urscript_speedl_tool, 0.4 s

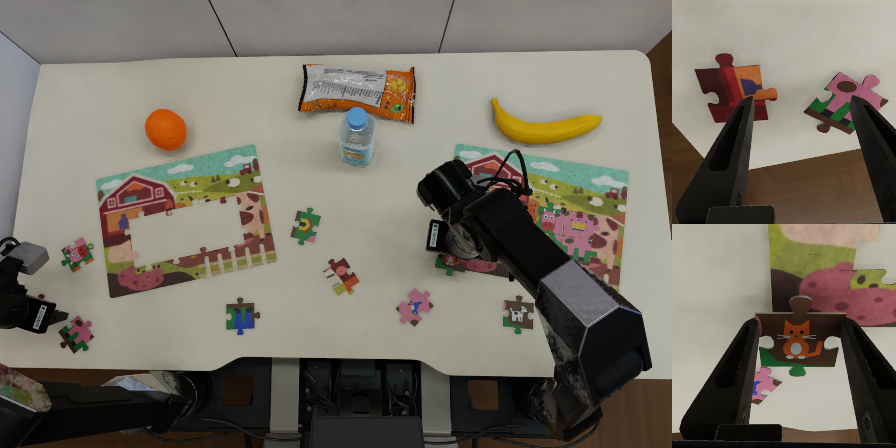R 157 805 111, 0 100 -1, 98 0 -19, 49. L -537 800 9, 0 100 0, 96 0 -28, 59. Camera 849, -5 98 19, 100 5 0

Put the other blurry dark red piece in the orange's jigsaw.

speedl(in_tool([0.078, 0.083, 0.006, 0.00, 0.00, -0.03]), a=5) # right
rq_move(142) # right
speedl(in_tool([-0.047, -0.071, 0.018, 0.00, -0.02, -0.03]), a=5) # left
rq_move(102) # left
